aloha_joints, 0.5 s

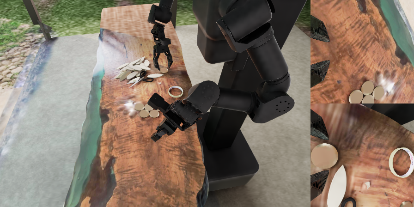R joints 0 -79 61 -106 5 -4 29, 124 -299 11, -11 42 -90, 97 23 -1, 64. L joints 31 20 4 -138 -33 59 -60, 279 252 113, 37 -31 -88, -64 -77 0, 40. Camera 371 778 917, -11 -65 -75, -99 17 0
[0.545, 0.343, 0.063, -2.412, -0.578, 1.023, -1.054, 0.42, -0.007, -1.383, 1.069, -1.847, 0.084, -0.076, 0.508, 0.68]

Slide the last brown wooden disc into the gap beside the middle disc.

[0.545, 0.343, 0.063, -2.412, -0.578, 1.023, -1.054, 0.42, -0.005, -1.373, 1.069, -1.842, 0.093, -0.072, 0.501, 0.51]
